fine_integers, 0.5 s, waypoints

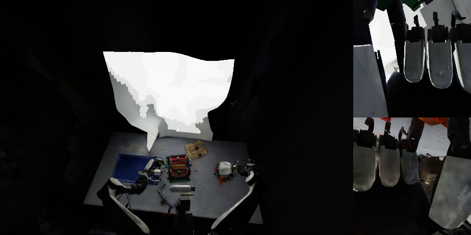R 358 -342 14, -54 24 -81, -44 -90 3, 37, tips 43 103 70, 46 40 77, 26 76 6, 41 75 -7, 54 72 -21. L 426 82 91, 6 -93 36, 100 7 0, 18, tips 45 -92 66, 45 -48 68, 25 -71 7, 30 -78 -18, 50 -69 -22. Camera -42 23 1209, 64 -3 -77, -3 -100 1
35775,-34212,1446,-28006,6634,9271,3744,4296,10333,7023,4644,3967,7673,2599,7568,647,4070,7456,-750,5434,7222,-2126,42603,8155,9129,8940,9518,-13064,1779,4536,-9233,6646,4450,-4780,6842,2538,-7109,665,2992,-7776,-1761,5037,-6895,-2172

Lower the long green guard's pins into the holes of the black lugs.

35774,-34210,1446,-28005,6635,9272,0,4297,10343,7023,4644,3966,7673,2599,7568,647,4070,7456,-750,5434,7222,-2126,42594,8145,8377,8928,9534,-13072,0,4537,-9239,6646,4450,-4776,6844,2537,-7109,663,2999,-7779,-1755,5041,-6895,-2168
